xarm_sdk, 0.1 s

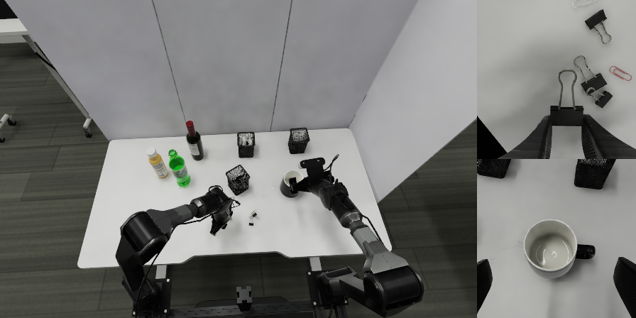R 334 -248 200, 64 12 -75, 18 -98 -1, 99. L 228 56 69, 1 0 -100, 88 -47 1, 23. Camera -95 -14 1040, 53 0 -85, -3 -100 -2
right.set_servo_cartesian([333.9, -247.6, 199.6, -179.4, -41.0, 9.9])
right.set_gripper_position(845)
left.set_servo_cartesian([227.8, 55.7, 69.4, 179.4, -0.3, 61.8])
left.set_gripper_position(197)

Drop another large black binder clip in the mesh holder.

right.set_servo_cartesian([333.9, -247.6, 199.6, -179.5, -41.0, 9.9])
right.set_gripper_position(850)
left.set_servo_cartesian([227.3, 54.6, 74.2, 179.3, -0.2, 61.8])
left.set_gripper_position(139)
